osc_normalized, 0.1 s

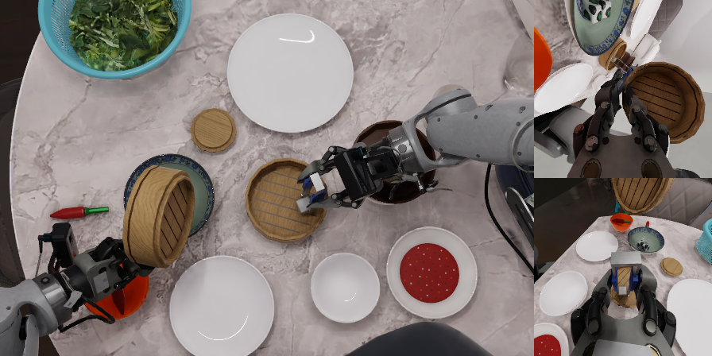R 378 -130 147, 12 94 -31, 99 -10 6, 36. L 419 119 151, 12 -90 -41, 56 -28 78, 5. Camera 225 19 1153, 20 -10 -98, -46 -89 0

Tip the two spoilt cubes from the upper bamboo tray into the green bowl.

[-0.001, 0.003, 0.006, 0.000, 0.000, 0.000, 0.64, 0.000, 0.000, 0.000, 0.000, 0.000, 0.000, 1.00]
